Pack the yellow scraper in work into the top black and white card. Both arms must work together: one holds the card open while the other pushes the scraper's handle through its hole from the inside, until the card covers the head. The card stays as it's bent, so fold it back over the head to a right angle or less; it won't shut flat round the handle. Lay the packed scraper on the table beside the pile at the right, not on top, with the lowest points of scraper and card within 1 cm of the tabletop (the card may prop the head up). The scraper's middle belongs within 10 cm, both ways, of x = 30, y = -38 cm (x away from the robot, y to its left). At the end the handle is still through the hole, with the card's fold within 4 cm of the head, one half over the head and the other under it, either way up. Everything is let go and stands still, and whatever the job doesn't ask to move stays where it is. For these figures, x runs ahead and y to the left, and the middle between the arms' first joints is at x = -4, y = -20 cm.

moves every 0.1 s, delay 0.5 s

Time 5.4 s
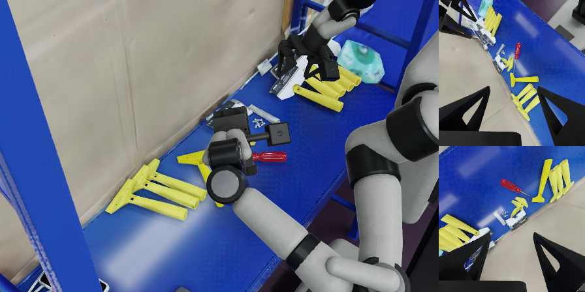C548 R544722501465593496415466460076e628619515 L512713439520573565520562424089e563698348

R484524505502489494493 L499508502505494488500e507511504
R482527508503487493493 L501510502505494487500e508513505
R483524507503489494500 L500509501505495489500
R484524504502488494500 L498506501505495489500
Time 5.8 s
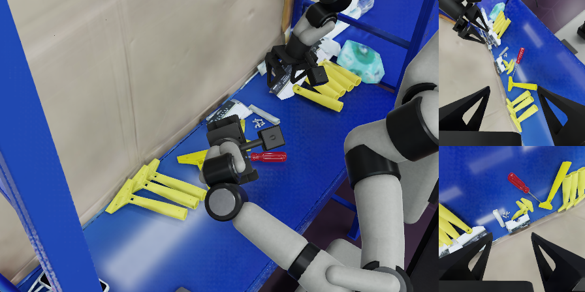C548 R537731507474596496420476445072e616626518 L512718440526565571535562430089e565702349

R481526506503486494500 L499508502506494487500
R481523506503489495500 L499508502505494489500e508511505
R484525502502489494493 L499508502505494489500e509513506
R482524503502488494493 L499508502505495489500
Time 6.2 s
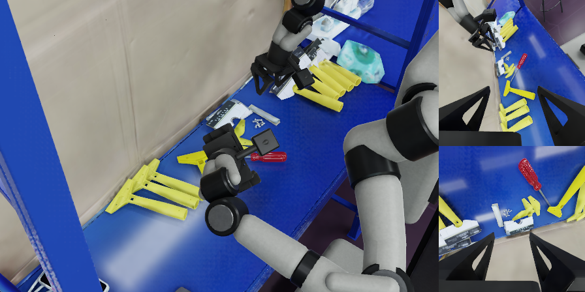C548 R532740511482598496427484434065e606634519 L512722441530558576548559436089e567705350

R483523504502489495500 L498508501504495490500
R490515497500493497500 L498503500503496494500
R494506492498498499500 L499505502505495491495
R496500494 L499511503506493485495e510513507
